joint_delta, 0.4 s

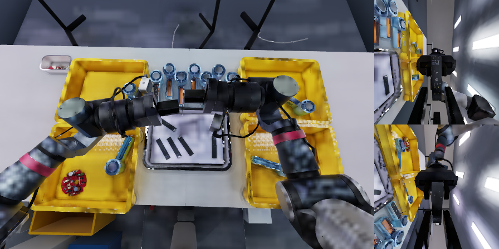R joints -34 -17 1 -75 -107 82 86, 335 -3 236, -1 100 1, 1 -1 100, 19. L joints -20 40 -24 -98 134 48 105, 302 25 236, 20 -98 -1, 1 0 100, 28. Camera 137 -11 622, 28 1 -96, 3 -100 0

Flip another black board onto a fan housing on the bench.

R500489515500488491496481 L496493493498494489499472
